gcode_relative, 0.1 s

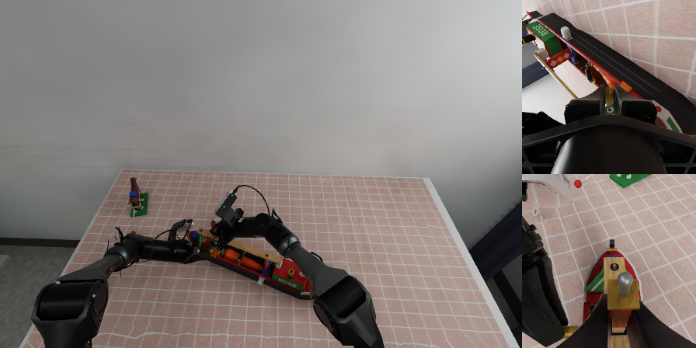R 438 126 152, 31 73 -60, 93 -38 1, 10. L 382 153 92, 23 -76 -61, 26 65 -72, 11. Camera -43 -37 890, 70 2 -71, 3 -100 0

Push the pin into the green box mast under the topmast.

T1 G91 G1 X-1.1 Y0.3 Z0.4 A0.7 B-0.1 C0.0 S0.0
T2 G91 G1 X0.0 Y0.0 Z0.0 A0.0 B0.0 C0.0 S0.0
